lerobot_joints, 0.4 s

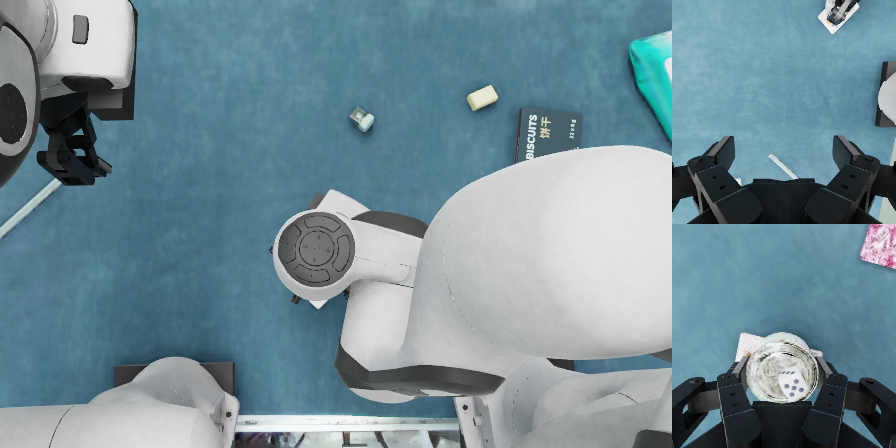R joints 19 9 30 -164 -29 171 64, 188 40 34, 1 1 -100, -52 -85 -1, 55. L joints 1 -41 0 -154 -1 112 46, 323 252 315, -2 -1 -100, -100 0 2, 85. Camera 129 32 868, 16 -2 -99, -2 -100 2
{"right_j1.pos": 19.0, "right_j2.pos": 9.0, "right_j3.pos": 30.3, "right_j4.pos": -163.8, "right_j5.pos": -28.7, "right_j6.pos": 170.9, "right_j7.pos": 64.1, "right_grip.pos": 65, "left_j1.pos": 0.7, "left_j2.pos": -41.4, "left_j3.pos": 0.0, "left_j4.pos": -154.1, "left_j5.pos": -0.6, "left_j6.pos": 111.6, "left_j7.pos": 46.1, "left_grip.pos": 100}

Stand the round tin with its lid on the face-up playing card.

{"right_j1.pos": 19.2, "right_j2.pos": 9.5, "right_j3.pos": 30.2, "right_j4.pos": -163.4, "right_j5.pos": -29.0, "right_j6.pos": 170.4, "right_j7.pos": 64.3, "right_grip.pos": 18, "left_j1.pos": 0.7, "left_j2.pos": -41.4, "left_j3.pos": 0.0, "left_j4.pos": -154.1, "left_j5.pos": -0.6, "left_j6.pos": 111.6, "left_j7.pos": 46.1, "left_grip.pos": 100}
